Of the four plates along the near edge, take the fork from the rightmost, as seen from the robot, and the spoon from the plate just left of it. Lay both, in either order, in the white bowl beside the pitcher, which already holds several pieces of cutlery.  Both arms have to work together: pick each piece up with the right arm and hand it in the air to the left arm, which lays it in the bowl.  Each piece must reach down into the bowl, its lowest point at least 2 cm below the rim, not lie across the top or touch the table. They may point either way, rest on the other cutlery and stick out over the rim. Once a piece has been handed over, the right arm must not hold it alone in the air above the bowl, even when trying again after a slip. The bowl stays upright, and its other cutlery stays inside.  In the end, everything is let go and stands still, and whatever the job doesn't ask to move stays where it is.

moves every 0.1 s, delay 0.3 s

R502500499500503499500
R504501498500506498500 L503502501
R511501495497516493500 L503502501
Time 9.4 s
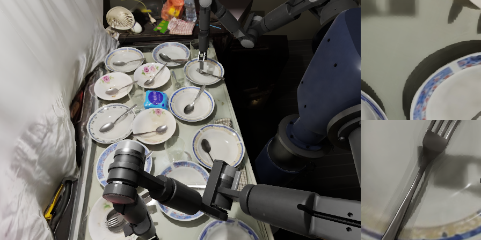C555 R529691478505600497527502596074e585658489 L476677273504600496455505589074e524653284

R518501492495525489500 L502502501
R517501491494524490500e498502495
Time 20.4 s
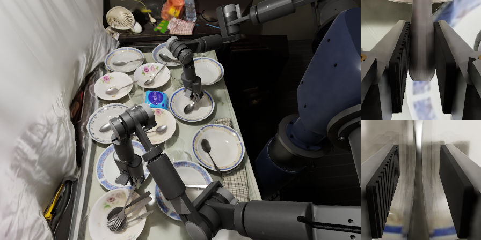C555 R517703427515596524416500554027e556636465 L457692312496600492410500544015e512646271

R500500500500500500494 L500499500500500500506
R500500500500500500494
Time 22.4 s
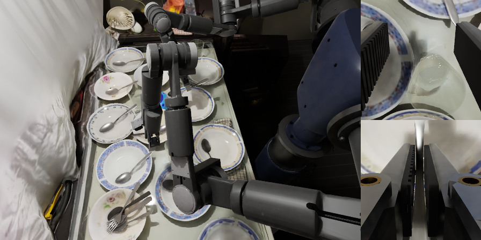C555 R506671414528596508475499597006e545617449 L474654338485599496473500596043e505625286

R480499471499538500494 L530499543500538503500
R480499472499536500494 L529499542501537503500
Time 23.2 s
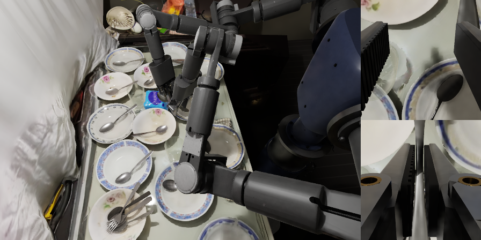C555 R489670393519596479574499567006e544614437 L497655373484597516574500568043e506619294

hold
hold
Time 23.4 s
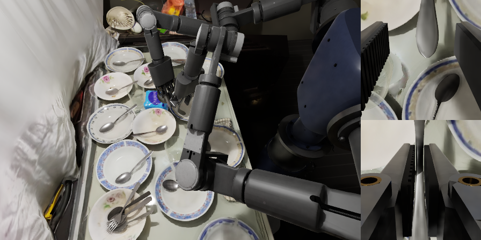C555 R489671391518596478578500562006e544614436 L499654376485597518578500562043e507619296

hold
L501502500
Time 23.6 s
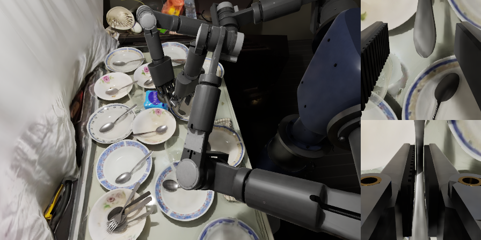C555 R489671391518596478578500562006e544615436 L499654376486597518579500562043e507620296

L501505499
L501514500500499500494
L501523501500499500494
L500526502499500500495
L498525502
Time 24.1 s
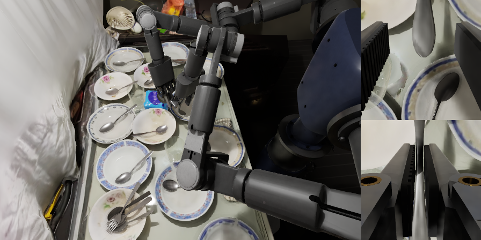C555 R489671391518596478578500562006e544615436 L500656376486597518579500562042e507621296

L498517501
L499510500e505510500
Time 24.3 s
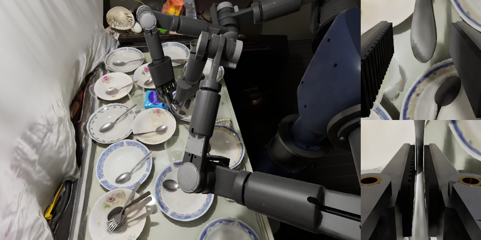C555 R489671391518596478578500562006e544615436 L500661376485597518578500562037e508623295

L500505500500500500464e505508502
L502502501500500499464
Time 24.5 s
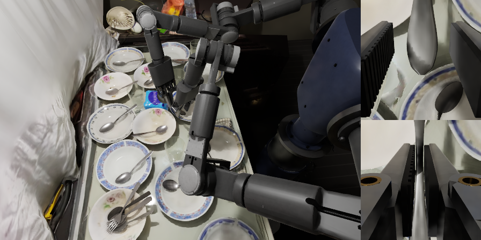C555 R489671391518596478578500562006e544615436 L499665377485597517578501562037e508626294

L500501500500500499477
L500500500500500500482
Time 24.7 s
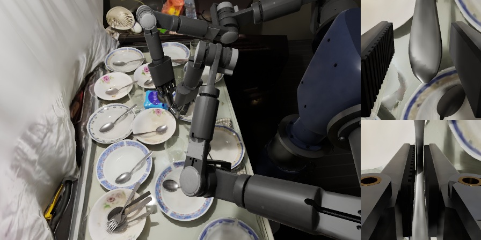C555 R489671391518596478578500562006e544615436 L499667377485597517578501562030e509627294

L500500500500500500482
L500500500500500500482
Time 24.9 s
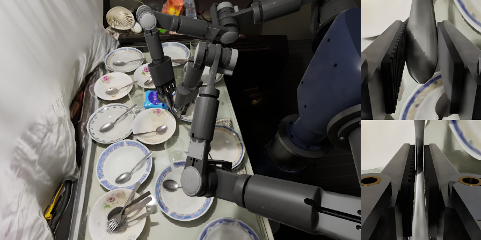C555 R489671391518596478579500562006e544615436 L499667377486597518578500562019e509628295

R500499500500501500540
R500499500500501500540
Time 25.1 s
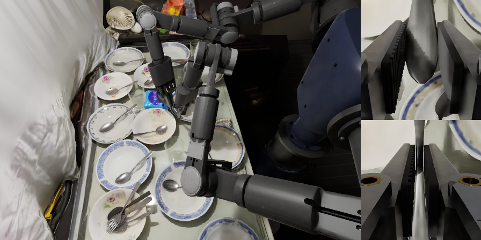C555 R489671391518596478579500562006e544615436 L499667377486597518578500562019e510628295

R498494502500500500540
R498488503500500500540
R499485505500500500530 L499500499500498500490
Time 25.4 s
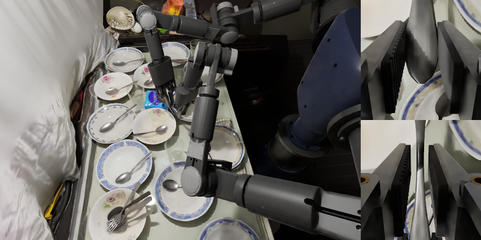C555 R488670391518596478579500562021e544614436 L499667377486597518578500562019e510628295

R501486507500501500519 L498500498500497500490
R516492515501501500506 L490500488500487500490
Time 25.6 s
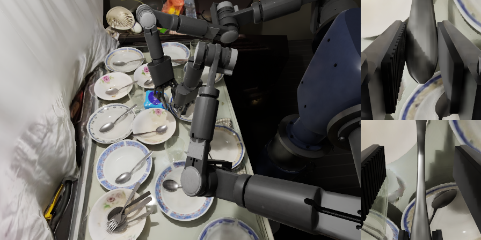C555 R488669391518596477579500562050e544614436 L499667377486597518578500562019e510628295

R529498524e509533533 L481500478500476500490
R532504528e512535536 L475501471499469499490
